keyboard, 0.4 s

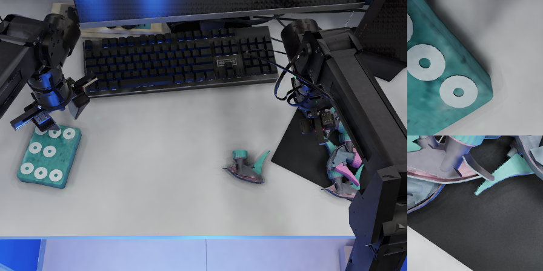R 265 750 419, 30 95 12, 11 9 -99, 44. L -214 783 405, 0 100 -2, 75 1 66, 34. Camera 870, 6 90 44, 100 -7 0

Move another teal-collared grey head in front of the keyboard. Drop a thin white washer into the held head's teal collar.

R> d37 r7 w14 i5 e23 l3
